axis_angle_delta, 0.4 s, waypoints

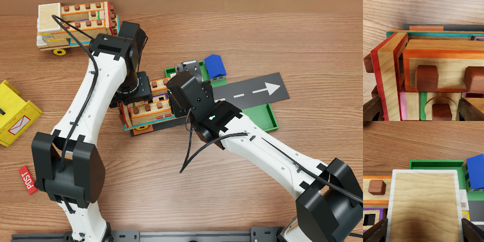R 385 16 160, 70 15 -70, 22 -97 1, 63. L 362 162 145, 0 2 -100, 22 -98 -2, 63. Camera 31 40 899, 34 -1 -94, -2 -100 0

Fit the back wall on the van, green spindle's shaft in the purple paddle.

right position: -0.1 0.2 -0.1; rotation: 0.57 -0.06 0.82 0.7; gripper: 2.2
left position: 0.0 -0.1 0.2; rotation: 0.40 0.79 -0.46 0.1; gripper: 7.8
